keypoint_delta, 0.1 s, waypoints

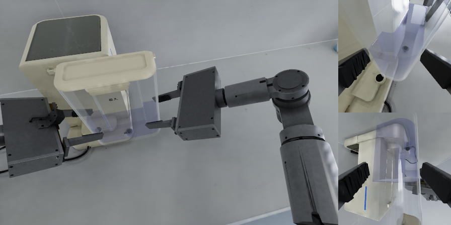R -37 399 270, -86 50 13, -15 0 -99, 76. L -194 403 236, 74 51 44, 52 -1 -85, 74. Camera 545, 0 83 56, 100 0 0

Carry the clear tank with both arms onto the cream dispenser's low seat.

R492500495503501500501502509 L491500500500499498508500493
